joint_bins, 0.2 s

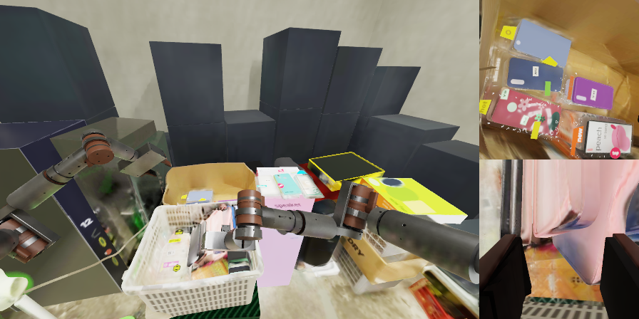R joints -23 96 22 -91 34 96 87, 499 63 880, 47 29 -83, 14 -96 -26, 31. L joints -138 -52 125 -108 -42 85 -79, 769 351 1022, 60 -27 -75, 25 -83 50, 72. Torso joints 426. Base. Camera 147 -1 1416, 87 0 -49, 0 -100 0

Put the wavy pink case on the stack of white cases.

129 123 131 122 132 129 128 106 128 128 128 128 128 128 128 254 128 128 128 128
